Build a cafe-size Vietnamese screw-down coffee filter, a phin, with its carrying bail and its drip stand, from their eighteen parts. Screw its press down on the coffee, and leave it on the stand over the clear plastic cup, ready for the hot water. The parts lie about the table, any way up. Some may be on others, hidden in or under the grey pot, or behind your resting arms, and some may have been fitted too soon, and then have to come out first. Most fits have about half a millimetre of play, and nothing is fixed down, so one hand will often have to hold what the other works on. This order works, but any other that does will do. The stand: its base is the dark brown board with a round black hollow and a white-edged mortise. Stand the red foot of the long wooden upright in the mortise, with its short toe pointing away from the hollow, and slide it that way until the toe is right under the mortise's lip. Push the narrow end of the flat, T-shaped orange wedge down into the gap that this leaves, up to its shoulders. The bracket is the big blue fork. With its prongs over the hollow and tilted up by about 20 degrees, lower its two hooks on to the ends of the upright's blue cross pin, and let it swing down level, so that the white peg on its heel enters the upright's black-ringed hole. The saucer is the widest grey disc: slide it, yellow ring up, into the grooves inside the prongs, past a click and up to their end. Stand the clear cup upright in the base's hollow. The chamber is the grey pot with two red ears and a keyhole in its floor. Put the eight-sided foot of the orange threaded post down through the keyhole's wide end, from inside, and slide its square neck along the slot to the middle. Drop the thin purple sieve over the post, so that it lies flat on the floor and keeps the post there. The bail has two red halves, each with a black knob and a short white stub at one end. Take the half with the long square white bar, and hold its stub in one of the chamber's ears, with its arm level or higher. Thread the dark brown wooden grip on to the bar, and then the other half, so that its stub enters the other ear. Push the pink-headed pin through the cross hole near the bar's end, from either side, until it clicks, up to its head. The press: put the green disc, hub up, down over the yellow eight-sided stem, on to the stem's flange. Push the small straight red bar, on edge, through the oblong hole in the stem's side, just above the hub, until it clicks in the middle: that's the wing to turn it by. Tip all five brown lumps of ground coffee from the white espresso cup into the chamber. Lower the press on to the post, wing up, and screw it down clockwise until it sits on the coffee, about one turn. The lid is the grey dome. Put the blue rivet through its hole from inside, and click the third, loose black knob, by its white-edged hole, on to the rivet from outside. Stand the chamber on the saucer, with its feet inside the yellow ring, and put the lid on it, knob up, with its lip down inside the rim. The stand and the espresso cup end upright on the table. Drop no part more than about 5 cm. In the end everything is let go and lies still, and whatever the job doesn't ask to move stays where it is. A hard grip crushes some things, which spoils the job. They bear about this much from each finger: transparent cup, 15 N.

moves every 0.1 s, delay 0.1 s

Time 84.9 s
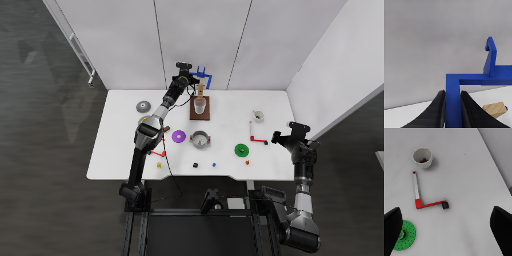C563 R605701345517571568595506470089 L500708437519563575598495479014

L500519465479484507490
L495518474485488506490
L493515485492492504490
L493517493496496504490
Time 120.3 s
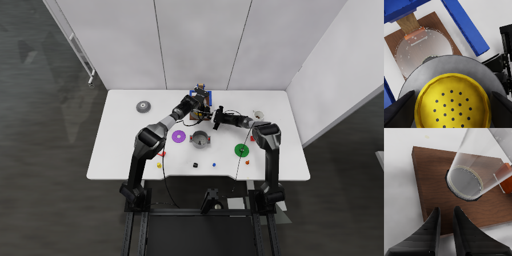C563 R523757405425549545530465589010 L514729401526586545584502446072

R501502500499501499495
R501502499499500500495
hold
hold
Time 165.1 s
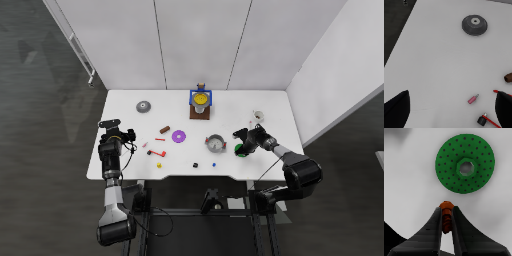C563 R563742344499600502585499553009 L420702349484574565597501522084

R423474528500446500491
R425487519500450500491
R429498514500455500491
R449512507499469500491
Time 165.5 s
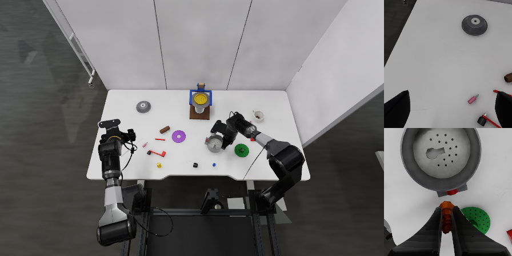C563 R540738353499600502543499590009 L420702349484574565597501522084

R467521504499481500491
R482522501500491501491
R488519502501496502491
R493518502
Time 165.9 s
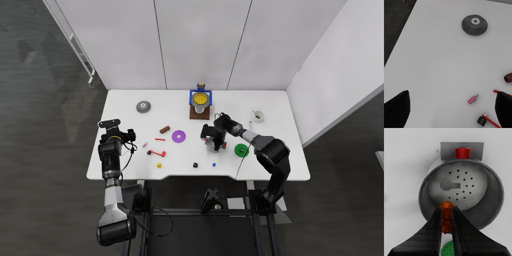C563 R534745354500600500528500596009 L420702349484574565597501522084

R495519501
R496519500
R496518500
R496511500
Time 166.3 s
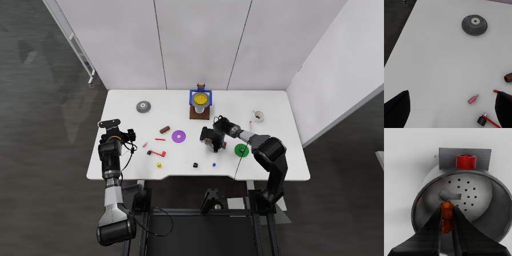C563 R533752354499600500527500596009 L420702349484574565597501522084

R495505500
R495500500
R496498500
R496498499
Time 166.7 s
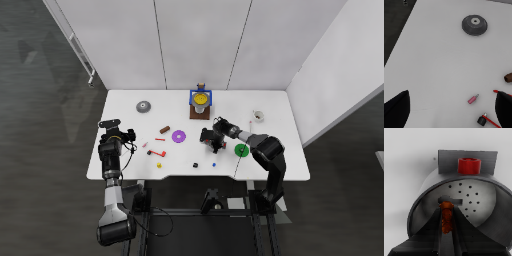C563 R533754354499600500527501596009 L420702349484574565597501522084

R496498499
R497498500
R497498500
R498498500
R498499500
R498499500
R499499501
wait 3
R498500501
R497501501501499501491
R498501501
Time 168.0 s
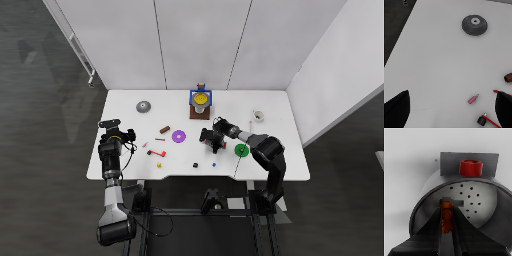C563 R532754354498600500527500596009 L420702349484574565597501522084

hold
hold
hold
R501501498
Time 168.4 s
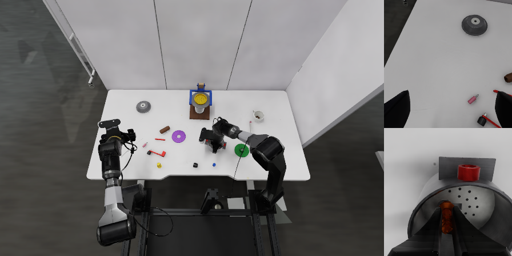C563 R532754355498600501526500597009 L420702349484574565597501522084

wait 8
R500500501500500501491
R501500501501499501491
hold
hold
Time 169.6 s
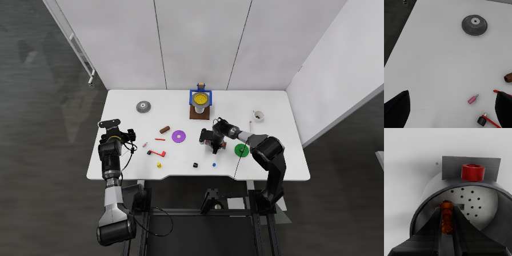C563 R532755354497600500525500597009 L420702349484574565597501522084

R501498501
R501498501
hold
hold
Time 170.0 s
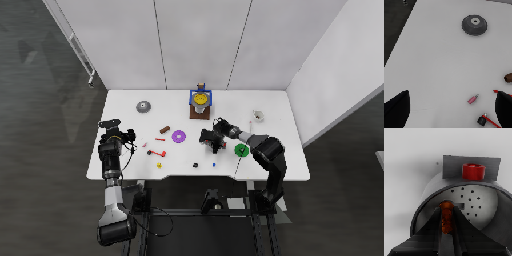C563 R532754354497600501525500597009 L420702349484574565597501522084

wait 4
R500501501
R500502501
R500504501
R500507500
R501509500
R501511500
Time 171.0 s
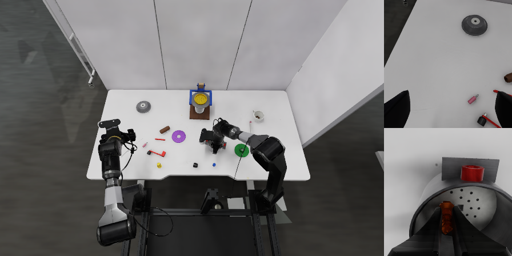C563 R532755354496600502525499597009 L420702349484574565597501522084

R501510499
R501509499
R500500500500500500491
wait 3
R500502500500497499491
R500503499499493499491
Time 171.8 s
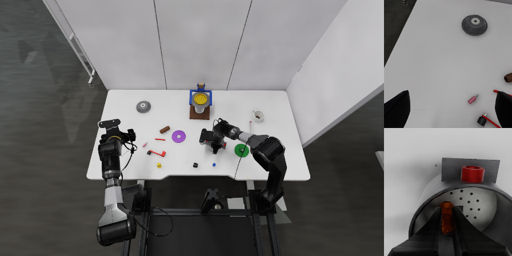C563 R532755354496600502524499597009 L420702349484574565597501522084

R500503499499491499491
R500503499499490499491
R500503499499490499491
R500503499498490499491
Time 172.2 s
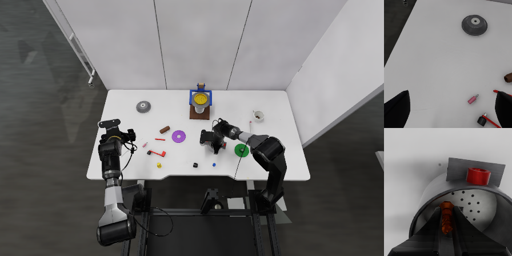C563 R532755354496600502514498599009 L420702349484574565597501522084

R500503499498490498491
R500503499498490498491
R500503500498496499491
R500503501498502499491
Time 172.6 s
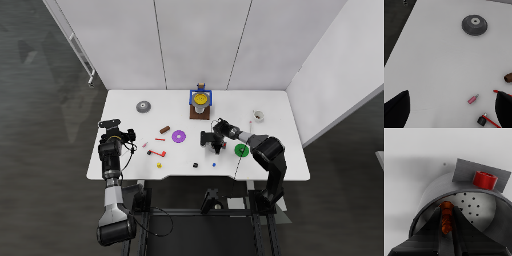C563 R532755354496600502503498600009 L420702349484574565597501522084

R500503501498508499491
R500503501498511499491
R500503501498513499491
R500503501498514499491
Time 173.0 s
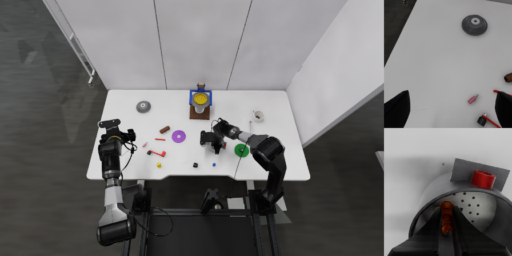C563 R532755354496600502511499599009 L420702349484574565597501522084

R500503501498514499491
R500503502498513500491
R500503501499513500491
R500503502499513499491
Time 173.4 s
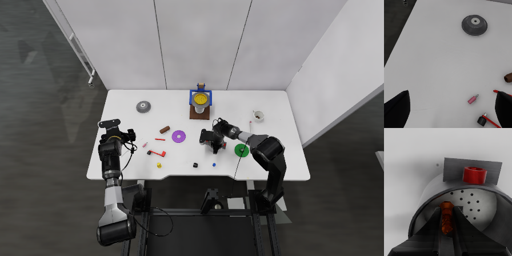C563 R532755354496600502524499597009 L420702349484574565597501522084

R501504501498513499491
R502504500498512499491
R501503500498511499491
R502503501498511499491
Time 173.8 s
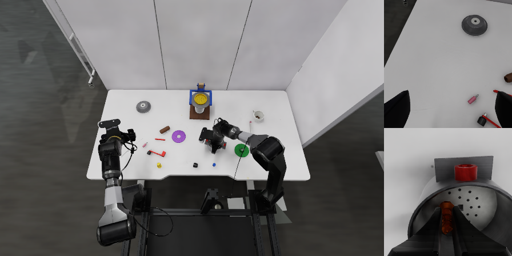C563 R532755355496600502536500593009 L420702349484574565597501522084

R502503500498510499491
R502503501499510499491
R502503501499505499491
R502503500499499499491
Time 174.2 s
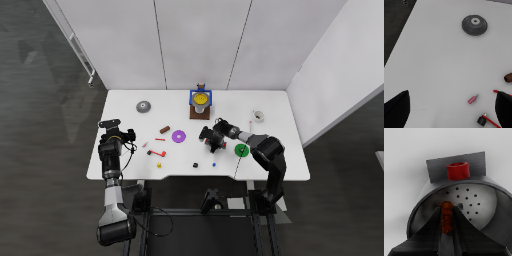C563 R532755355496600502545500590009 L420702349484574565597501522084

R502504499499495499491
R502504499499492499491
R503504499499492499491
R503503499499491499491
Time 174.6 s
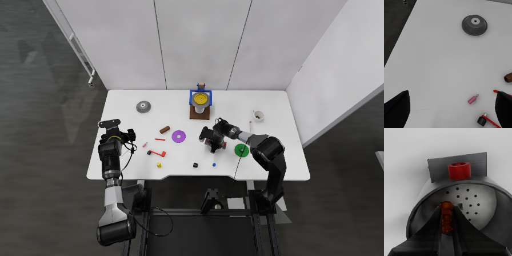C563 R532755355496600502538500593009 L420702349484574565597501522084

R502503498499490499491
R502504498499490499491
R502504498499489499491
R502504498499489499491
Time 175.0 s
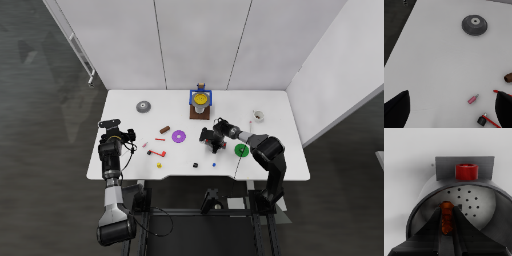C563 R532755355496600502527499596009 L420702349484574565597501522084

R502503497499488499491
R502503497499488499491
R502504497499488499491
R502504497499488499491
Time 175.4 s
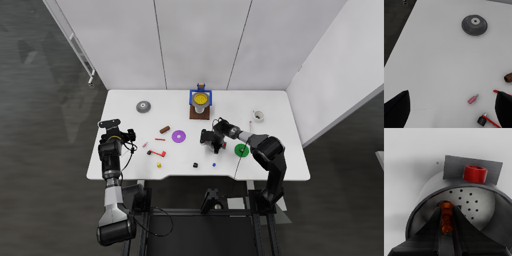C563 R532755355496600502514499599009 L420702349484574565597501522084

R501504496498489499491
R500503495498490499491
R500503495498497499491
R500504495498503499491
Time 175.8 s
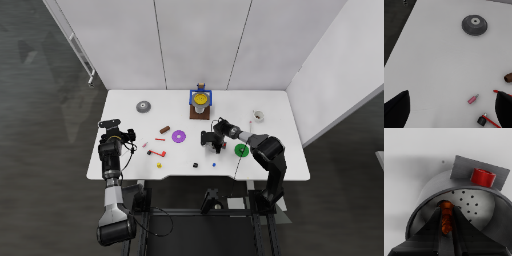C563 R532755355496600501503499600009 L420702349484574565597501522084

R500504496498508499491
R500503496498511499491
R500503496498511499491
R500503496498511499491
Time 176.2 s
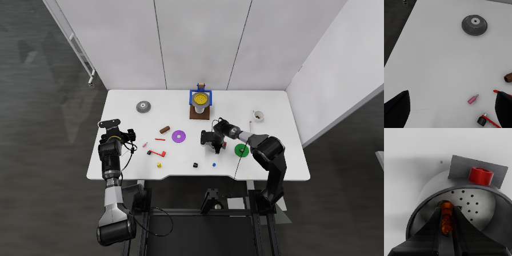C563 R532755355496600501512499599009 L420702349484574565597501522084

R500503496498511499491
R500503496498511499491
R500503497498511499491
R500503497498511499491
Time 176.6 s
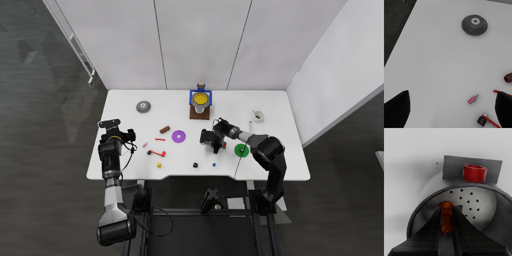C563 R532755354496600502523499597009 L420702349484574565597501522084

R500503497498511499491
R500503497498510499491
R500503497498510499491
R500503498498511499491
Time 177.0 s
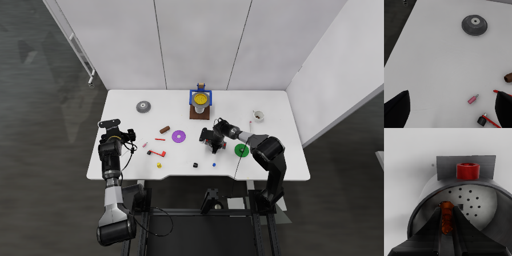C563 R532755354496600502533500594009 L420702349484574565597501522084

R500503498498511499491
R499503498498511499491
R500503499499505499491
R501503500499499499491
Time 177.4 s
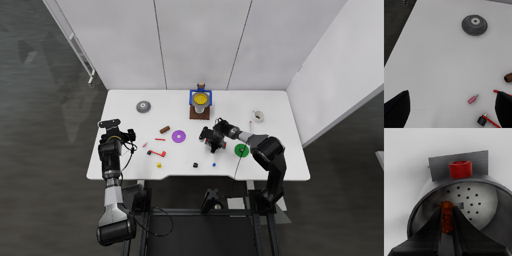C563 R532755355496600502543500590009 L420702349484574565597501522084

R501503500499494498491
R501503500499491499491
R501503499499490499491
R500503500499489499491
